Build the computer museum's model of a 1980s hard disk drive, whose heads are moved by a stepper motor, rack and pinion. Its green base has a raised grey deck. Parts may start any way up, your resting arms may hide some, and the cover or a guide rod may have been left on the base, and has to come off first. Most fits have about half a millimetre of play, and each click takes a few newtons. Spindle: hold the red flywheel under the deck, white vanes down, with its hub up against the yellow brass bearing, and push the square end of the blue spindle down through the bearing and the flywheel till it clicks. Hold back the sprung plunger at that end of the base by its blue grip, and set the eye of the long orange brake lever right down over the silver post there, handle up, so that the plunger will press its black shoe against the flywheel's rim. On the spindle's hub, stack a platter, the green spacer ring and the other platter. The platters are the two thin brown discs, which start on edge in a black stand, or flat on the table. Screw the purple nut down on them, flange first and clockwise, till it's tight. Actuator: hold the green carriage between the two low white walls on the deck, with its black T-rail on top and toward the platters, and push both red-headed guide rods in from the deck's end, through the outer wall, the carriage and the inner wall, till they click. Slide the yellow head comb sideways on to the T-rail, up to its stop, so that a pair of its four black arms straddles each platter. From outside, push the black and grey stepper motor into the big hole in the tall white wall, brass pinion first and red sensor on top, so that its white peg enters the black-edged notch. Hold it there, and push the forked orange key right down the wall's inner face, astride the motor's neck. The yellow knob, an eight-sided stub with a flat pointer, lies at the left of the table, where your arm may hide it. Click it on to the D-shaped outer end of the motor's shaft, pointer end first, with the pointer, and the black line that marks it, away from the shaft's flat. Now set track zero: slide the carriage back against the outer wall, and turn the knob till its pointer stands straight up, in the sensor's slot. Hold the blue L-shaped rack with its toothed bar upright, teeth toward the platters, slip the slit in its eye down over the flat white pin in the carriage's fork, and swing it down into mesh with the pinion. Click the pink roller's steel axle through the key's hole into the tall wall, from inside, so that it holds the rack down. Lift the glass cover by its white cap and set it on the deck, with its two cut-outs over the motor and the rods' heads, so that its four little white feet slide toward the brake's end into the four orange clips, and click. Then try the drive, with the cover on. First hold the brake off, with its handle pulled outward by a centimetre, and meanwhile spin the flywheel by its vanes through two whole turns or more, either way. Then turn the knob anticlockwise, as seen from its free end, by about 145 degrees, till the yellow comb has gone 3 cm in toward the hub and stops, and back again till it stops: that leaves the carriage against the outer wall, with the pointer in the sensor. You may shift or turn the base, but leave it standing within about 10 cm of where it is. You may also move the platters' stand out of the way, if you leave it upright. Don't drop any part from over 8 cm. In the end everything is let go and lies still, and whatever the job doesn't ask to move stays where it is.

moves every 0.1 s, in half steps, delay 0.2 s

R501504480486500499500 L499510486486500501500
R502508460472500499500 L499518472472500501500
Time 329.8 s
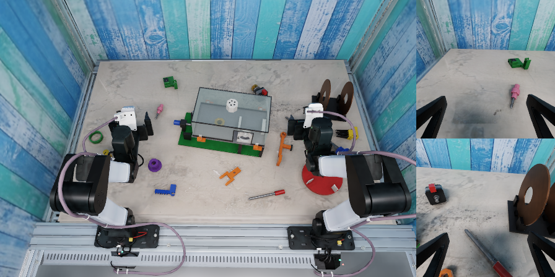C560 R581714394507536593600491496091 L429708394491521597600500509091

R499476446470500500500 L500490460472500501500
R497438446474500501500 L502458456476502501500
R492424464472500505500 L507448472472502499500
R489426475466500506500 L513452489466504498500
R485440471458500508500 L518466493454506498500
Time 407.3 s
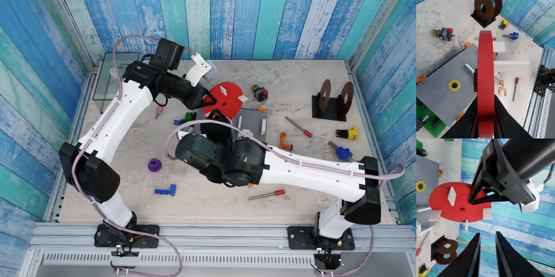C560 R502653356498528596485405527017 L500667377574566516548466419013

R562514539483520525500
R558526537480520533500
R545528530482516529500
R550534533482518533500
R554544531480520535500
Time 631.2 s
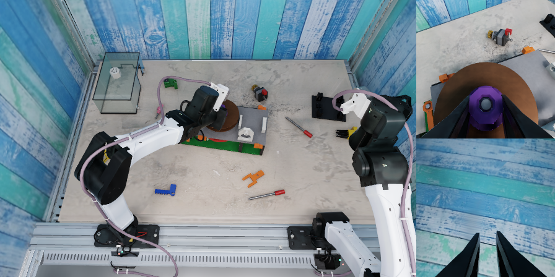C560 R615641355574513565500402520018 L506700393544562565583498445032

L506500494506562502490
L506502494506562502490
L506502496506562504490
L506502496504562504490
L506502496502562504490
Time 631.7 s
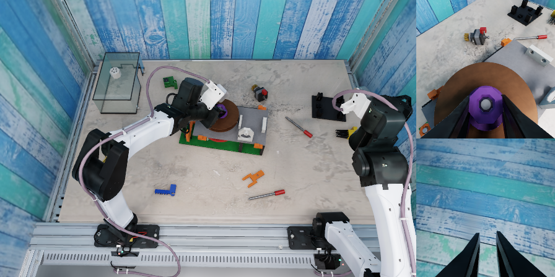C560 R615641355574513565500402520018 L506700392565560547559499420032

L506502496502562502490
L504502494502560502490
L504502494504558500490
L502502492504556500490
L502500492502554498490
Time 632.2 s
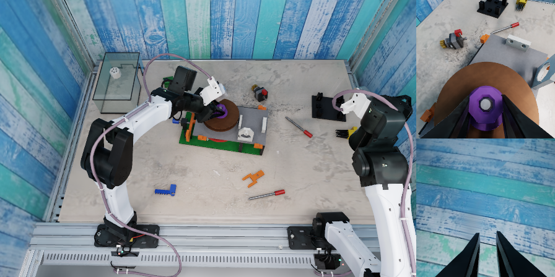C560 R615641355574513565500402520018 L507700392575562522529500404032

L500500492502550498490
L500502492500548496490
L500500492502544496490
L498500492500542496490
L498500492500538496490
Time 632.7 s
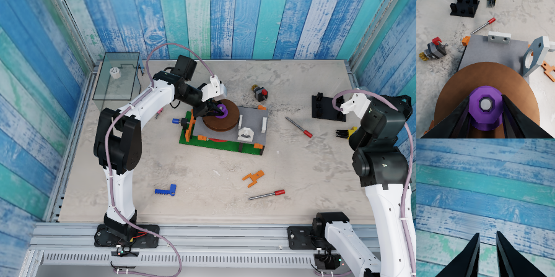C560 R615641355574513565500402520018 L507700392578563500500500400032

L498500494500538496490
L498500494500536496490
L496500494500534494490
L496500494500532494490
L496500494500530494490
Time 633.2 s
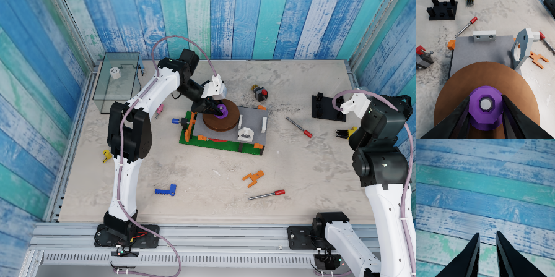C560 R615641355574513565500402520018 L507701392575564483479500402032

L496500494498526494490
L496500494498522494490
L496500496498514494490
L496500496498508494490
L498500498498506494490
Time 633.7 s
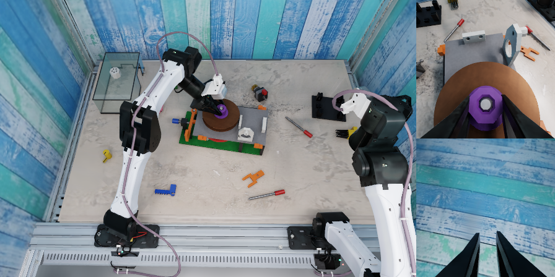C560 R615641355574513565500402520018 L507701392572564473464500407032

L498500500496504494490
L498500500496502494490
L498500500496500494490
L500500500496500496490
hold
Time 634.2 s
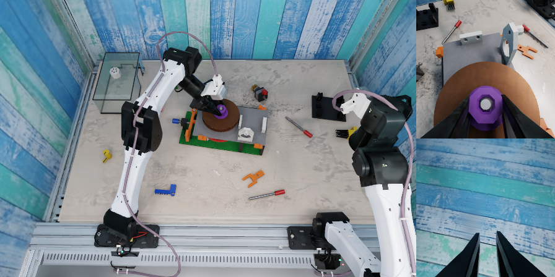C560 R615641355574513565500402520018 L507701391572563471461502408032

hold
hold
hold
hold
L500498500498500500519
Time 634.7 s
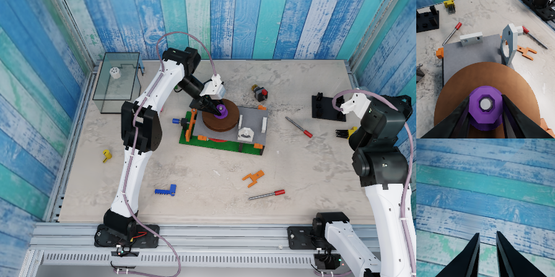C560 R615641355574513565500402520018 L507701391573562470461502408032

L500496500496500500519
L500492500498498500529
L496498496496500506513
L494510494493496510507
L494512494493492510500
L492520492491486510500
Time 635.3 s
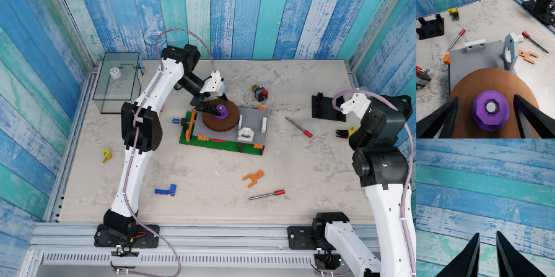C560 R615641355574513565500402520018 L508697393576559472461505408061

L494512496496478508500
L496486504508472504500
L499468512516468503500
L501472516516464505500
L501478520514460505500
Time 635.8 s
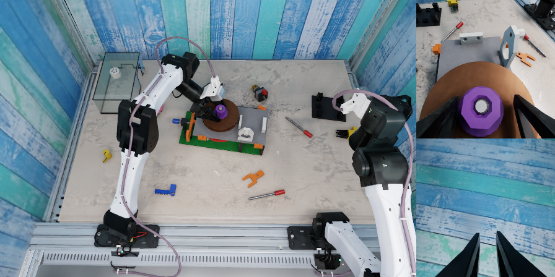C560 R615641355574513565500402520018 L507702390576558472469495405061

L503486522514458507500
L503490526514454509500
L503490528516450509500
L504486530518446509500
L509484528518442507500
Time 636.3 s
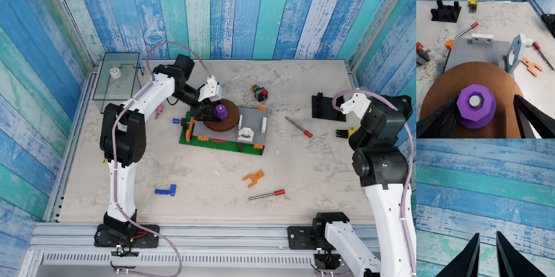C560 R615641355574513565500402520018 L506701389580558488490492401061

L510480533520438507500
L506478534520434505500
L504476536518432505500
L500476536518430503500
L498474536518428503500
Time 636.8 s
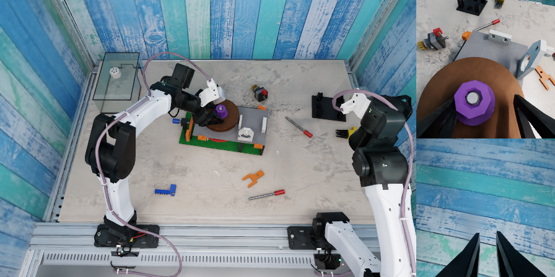C560 R615641355574513565500402520018 L506702389578562510519493402061

L496472536518426501500
L492472536516424501500
L490472536516424501500
L486472535516422501500
L482472533518422499500
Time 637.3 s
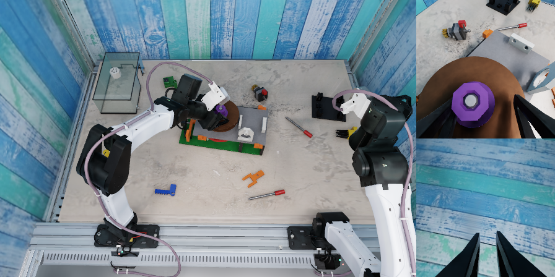C560 R615641355574513565500402520018 L508702389568565534549494413061

L478472531518422499500
L477470527518420499500
L475470527518420497500
L473470525516420497500
L471470523516420497500
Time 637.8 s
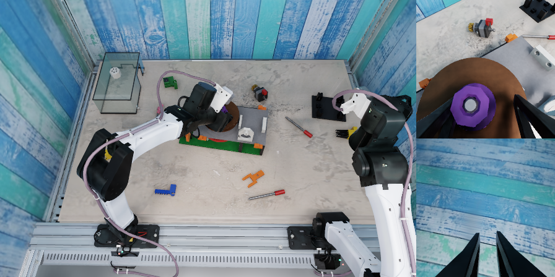C560 R615641355574513565500402520018 L509703390550566555576497435061

L473470523516422497500
L473472525516420499500
L471478525516420501500
L469480520516420503500
L467480516518420503500
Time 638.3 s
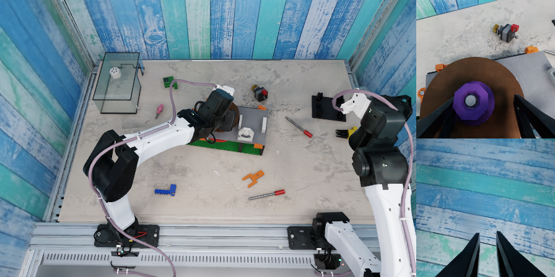C560 R615641355574513565500402520018 L509701391528566569593497464061

L467480512518422503500
L466480508518424503500
L466480506518426505500
L466480502518430507500
L466480500520434509500
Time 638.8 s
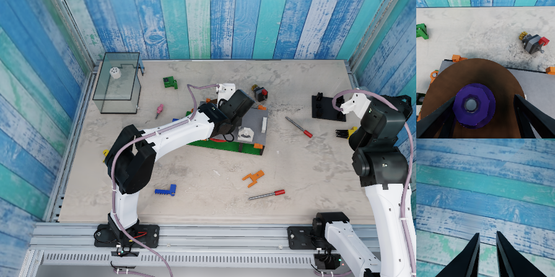C560 R615641355574513566500402520018 L509701393501568573600498500061

L468480496520444509500
L468480494521454511500
L468480494521468513500
L472480497521478513500
L474478501521484515500
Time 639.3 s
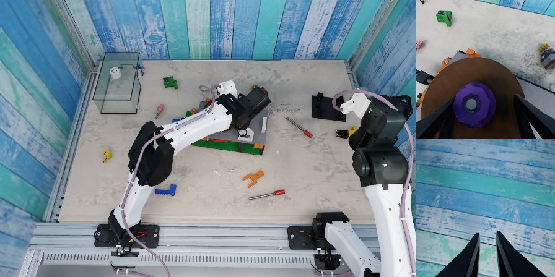C560 R615641355574513565500402520018 L509701393481569569596497529061

L480476505523486513500
L484474507523488513500
L486476509523490513500
L485478511519492513500
L483478513517494511500
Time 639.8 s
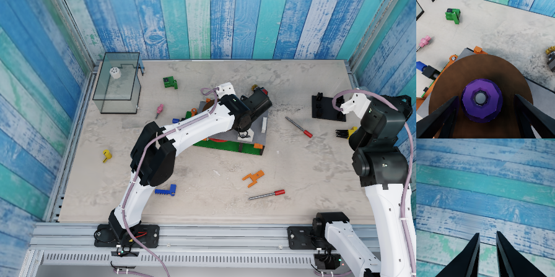C560 R615641355574513565500402520018 L507701392476568569594498534061

L483482511514496509500
L488484509512496507500
L492490506508498504500
L494494504
hold
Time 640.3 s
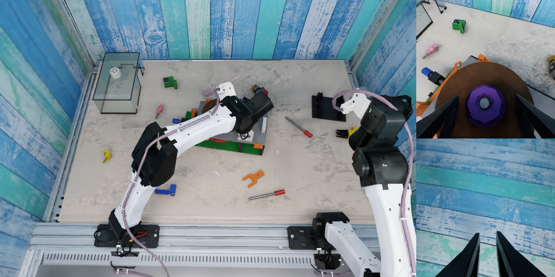C560 R615641355574513566500402520018 L506699393471562573593500537061

hold
hold
hold
hold
L504496500
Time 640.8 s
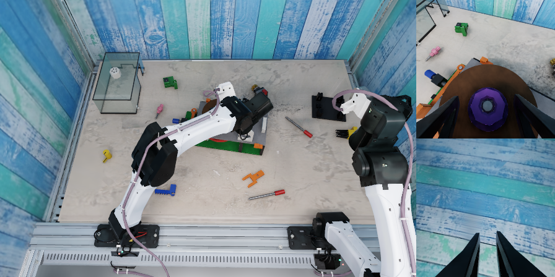C560 R615641355574513566500402520018 L505699393470561573593501537061

L502496500
L502496500
L502496500
L502496500
L500496500
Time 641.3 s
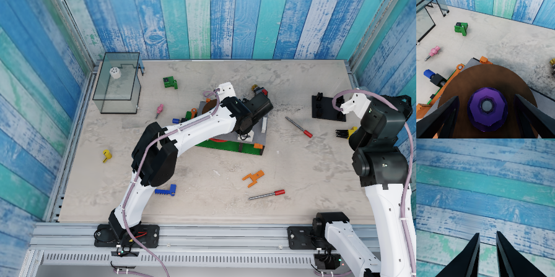C560 R615641355574513566500402520018 L505700393470561573593501537061

L502496500
L502496500
L502496500500508500476
L502498500500514500476
L502496498500520498487
L506490500500524494500
L508490500500526496500
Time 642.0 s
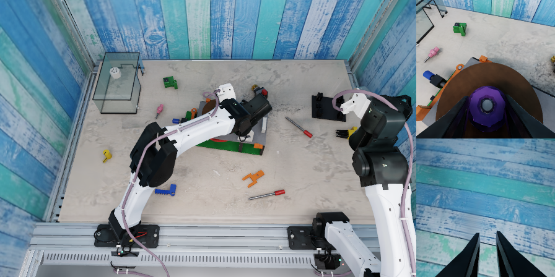C560 R615641355574513566500402520018 L505701393472560574594502534039

L510492503500528496500
L510492505500526496500
L510492509500526494500
L509490510502526494500
L509490510502526492500
